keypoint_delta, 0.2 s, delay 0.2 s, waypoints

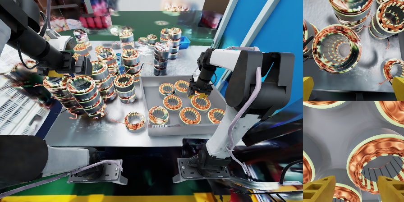R 257 463 419, 0 100 0, 100 0 0, 51. L -283 247 336, -1 88 47, 100 -1 4, 94. Camera 567, 1 77 64, 100 -1 0

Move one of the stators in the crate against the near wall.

R503552493503500498493500498
